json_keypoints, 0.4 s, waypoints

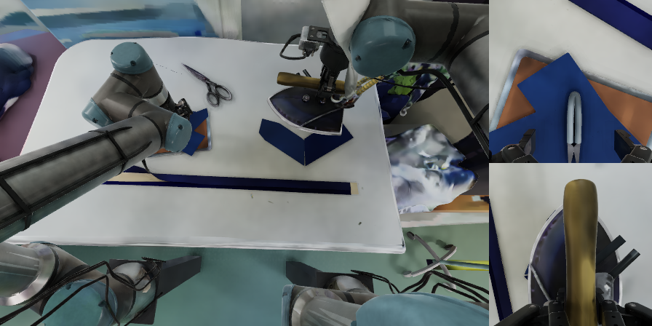R 549 -203 229, 0 -1 -100, 98 -18 0, 34. L 509 244 58, 0 0 -100, -49 87 1, 88. Camera 158 -28 746, 32 3 -95, 6 -100 -2
{"right": {"points": [549.8, -202.5, 348.7, 522.8, -198.4, 228.7, 576.2, -207.9, 228.6]}, "left": {"points": [509.6, 243.1, 178.2, 482.4, 290.3, 58.6, 535.6, 196.9, 57.9]}}

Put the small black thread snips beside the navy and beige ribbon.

{"right": {"points": [549.9, -202.6, 348.9, 539.7, -201.4, 228.9, 559.8, -205.0, 228.9]}, "left": {"points": [509.3, 242.3, 176.9, 483.0, 287.6, 57.3, 534.2, 197.9, 56.6]}}
